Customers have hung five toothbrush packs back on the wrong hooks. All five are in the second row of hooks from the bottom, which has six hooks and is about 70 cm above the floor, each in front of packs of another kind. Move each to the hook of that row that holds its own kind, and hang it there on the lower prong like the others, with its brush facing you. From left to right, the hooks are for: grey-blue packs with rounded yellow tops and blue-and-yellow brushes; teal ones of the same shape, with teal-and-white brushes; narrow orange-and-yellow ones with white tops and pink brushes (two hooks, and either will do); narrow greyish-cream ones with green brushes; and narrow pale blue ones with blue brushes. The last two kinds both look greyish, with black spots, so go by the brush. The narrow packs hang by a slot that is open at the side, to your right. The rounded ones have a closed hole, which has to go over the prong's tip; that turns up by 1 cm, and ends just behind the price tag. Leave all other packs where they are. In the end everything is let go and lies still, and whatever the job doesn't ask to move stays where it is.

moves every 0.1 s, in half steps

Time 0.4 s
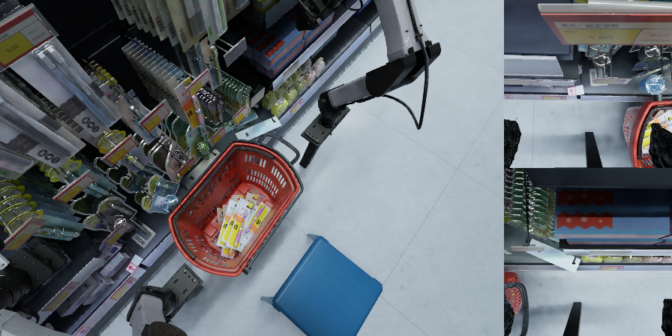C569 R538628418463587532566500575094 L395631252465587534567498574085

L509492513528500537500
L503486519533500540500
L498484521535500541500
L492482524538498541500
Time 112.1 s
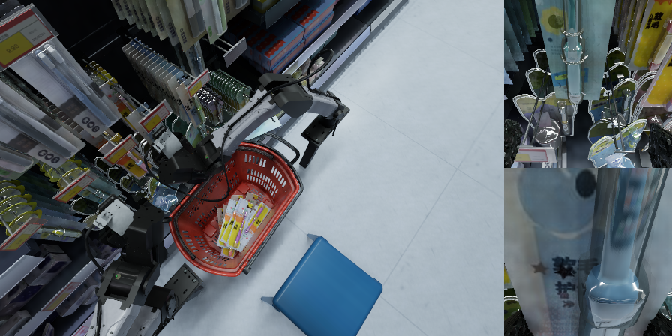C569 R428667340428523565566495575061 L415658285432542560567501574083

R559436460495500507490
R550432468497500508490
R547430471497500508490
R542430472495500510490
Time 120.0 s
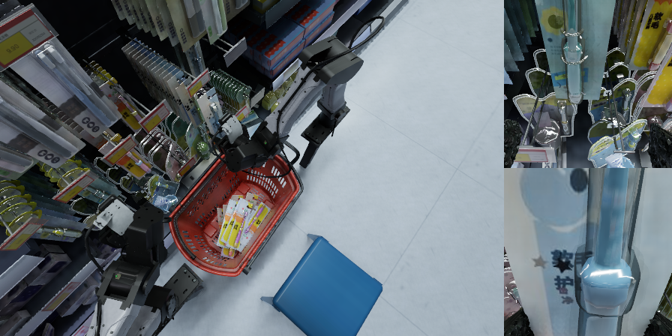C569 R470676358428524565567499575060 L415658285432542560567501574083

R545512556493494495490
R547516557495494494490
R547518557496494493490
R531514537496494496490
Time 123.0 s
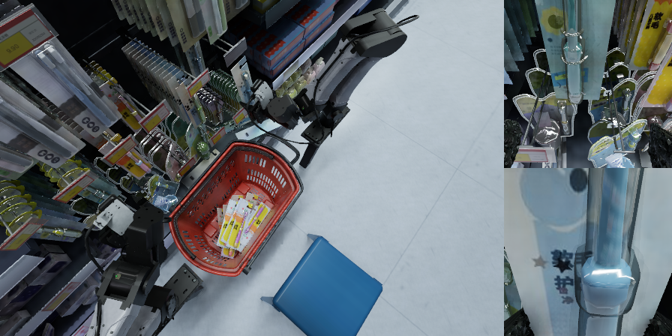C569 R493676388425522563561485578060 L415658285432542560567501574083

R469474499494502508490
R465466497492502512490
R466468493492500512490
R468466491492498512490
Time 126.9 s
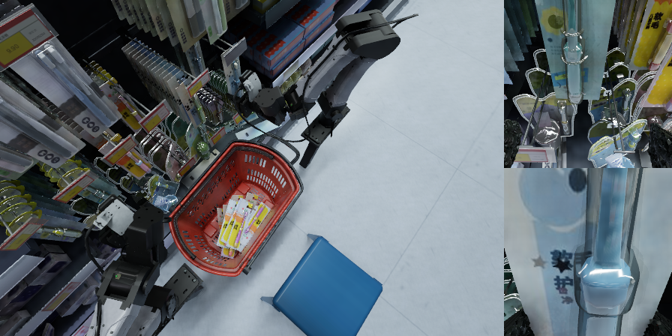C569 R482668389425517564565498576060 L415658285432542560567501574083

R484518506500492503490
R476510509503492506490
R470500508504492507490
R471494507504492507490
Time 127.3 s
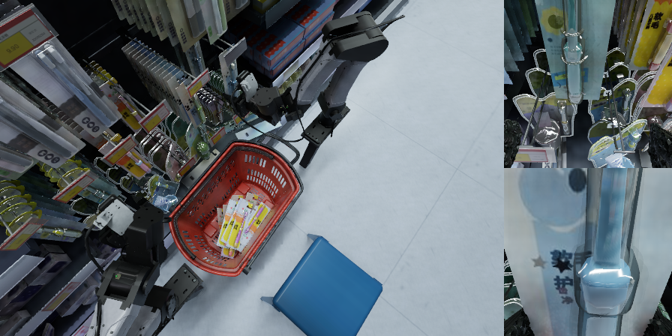C569 R479670391424515563564501577060 L415658285432542560567501574083

R474494504503494506490
R478498506
R481500506
R486502505503498497490
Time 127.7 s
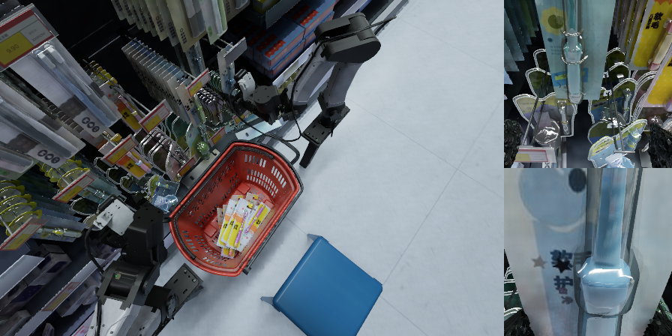C569 R476670392423513562563502578060 L415658285432542560567501574083

R490502504
R493502501
R493502501
R494502500
R500504503504500496490
R507504507504502496490
R510504508506504495490
R508504506504502496490
R508504506504502496490
R508504506504502496490
R508504506504502496490
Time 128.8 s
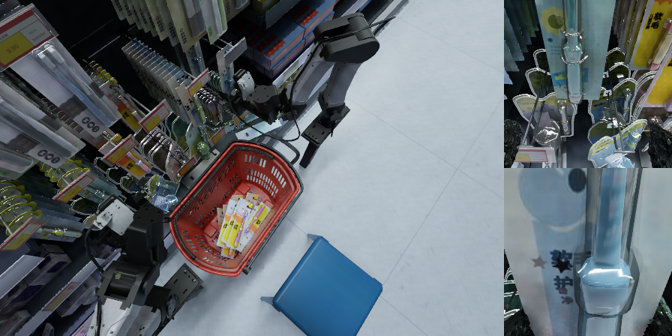C569 R476670392423513562563503578060 L415658285432542560567501574083

R508504506504502496490
R508504506504502496490
R508504506504502496490
R507504505
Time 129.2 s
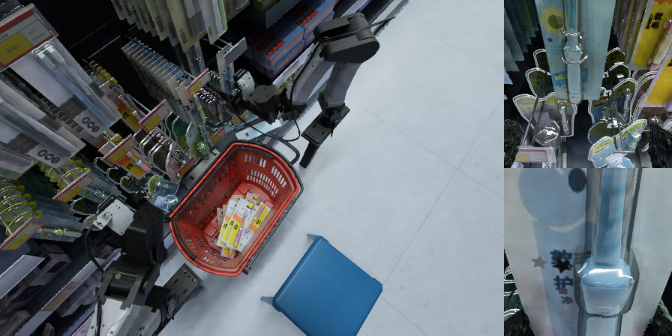C569 R476670392423513562563501578060 L415658285432542560567501574083

R507504505
R507504505
R507504505
R506504503
R506504503
R506504503
R506504503
R506504503
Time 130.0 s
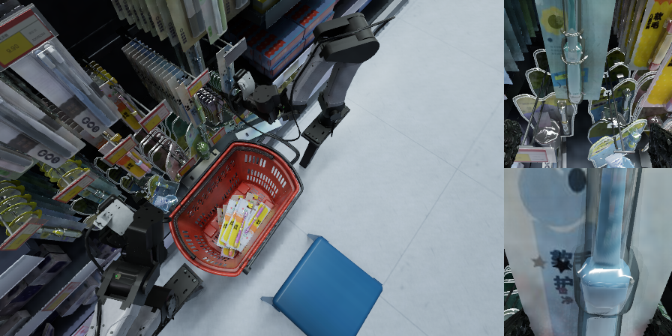C569 R476670393423513562563500578060 L415658285432542560567501574083

R504504502
R504504502
R503504503
R501504501
R501504501
R501504501
R501504501
R501504501
R501504501
R501504501
R501504501
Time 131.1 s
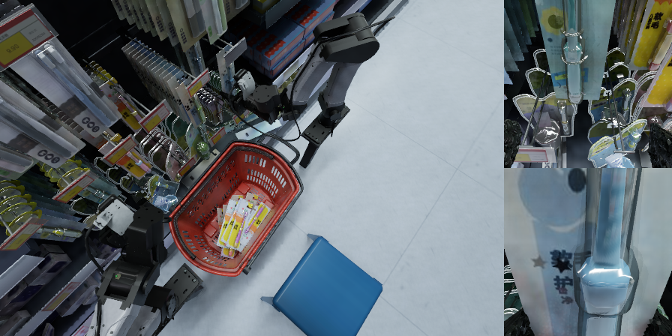C569 R477670393423513563563500577060 L415658285432542560567501574083

R494502497499498499526
R486502494497496500526
R486502494497496500522
R486500494
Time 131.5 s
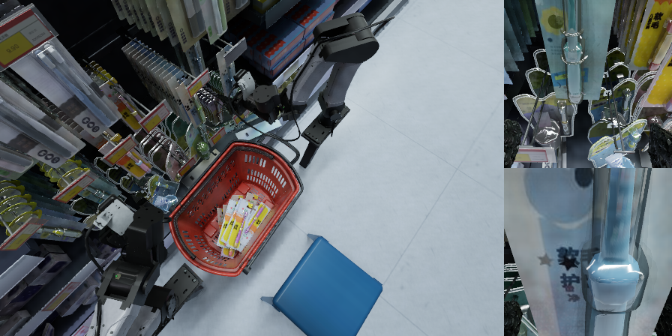C569 R477670393423513563563499577084 L415658285432542560567501574083

R505500493497500500500
R523500493499506499500
R542502484499508499500
R554496476499508499500
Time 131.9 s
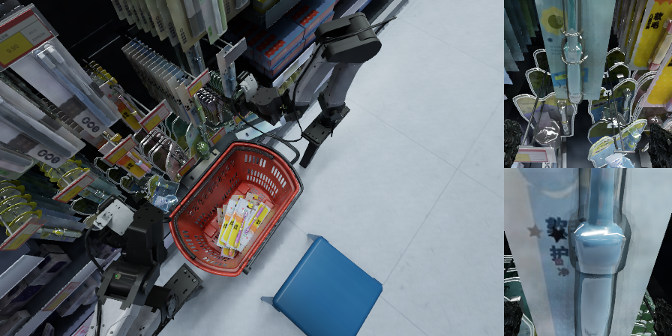C569 R481672392425515565565496576084 L415658285432542560567501574083

R563488465500508500500
R568488465501508501500
R555492474500508500500
R547482471500506503500
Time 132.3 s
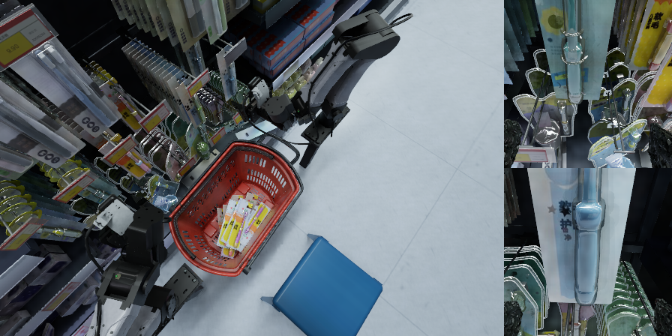C569 R489670386425514565565495576084 L415658285432542560567501574083

R543466461498502507500
R533458456495498510500
R524460464495498510500
R512474484497502506500
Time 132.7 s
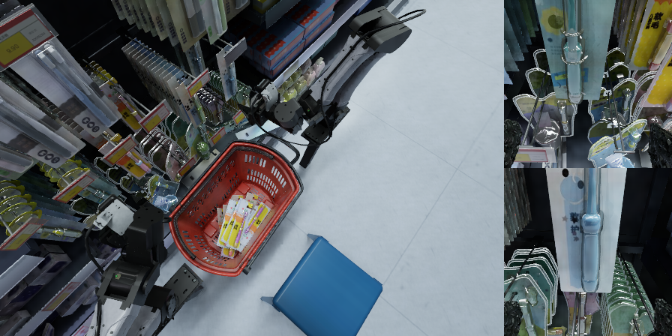C569 R494666381423513563563497577084 L415658285432542560567501574083

R502478487497502506500
R496478490495504507500
R495476488494502508500
R491480487494500508500
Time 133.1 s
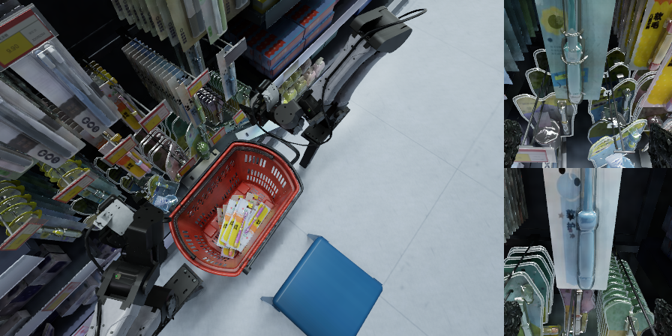C569 R495667381424513564564495577084 L415658285432542560567501574083

R491484487494498505500
R491484487494498505500
R491484487495498507500
R491484487495498507500
R491484487495498507500
R491484487494498508500
R491484487494498508500
R491484487494498508500
R491484487495498507500
R491484487495498507500
R491484487495498507500
R491484487495498507500
R491484487494498505500
R491484487494498505500
R491484487495498507500
R491484487494498505500
R492486488496498504500
R492486488496498504500
R492486488496498504500
R492486488496498504500
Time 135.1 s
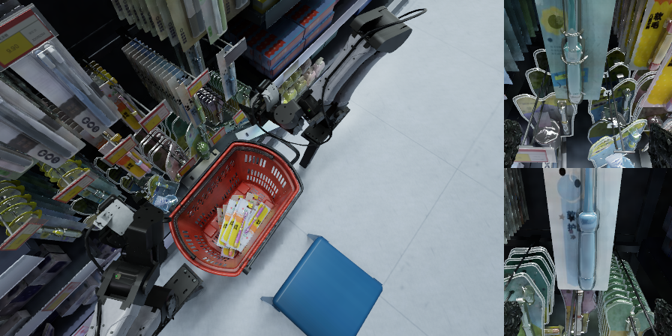C569 R495666381424513564564496577084 L415658285432542560567501574083

R492486488496498504500
R493488490
R497494494
R500496497
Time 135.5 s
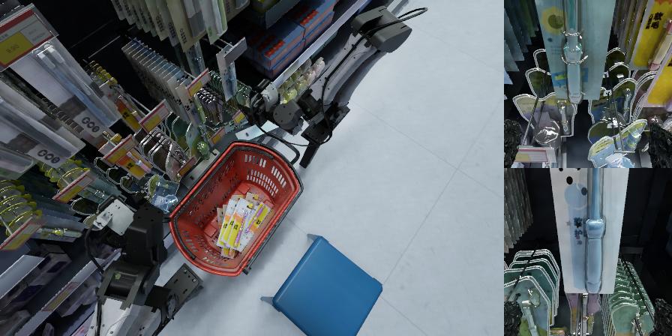C569 R494665380424513564564498577084 L415658285432542560567501574083

done
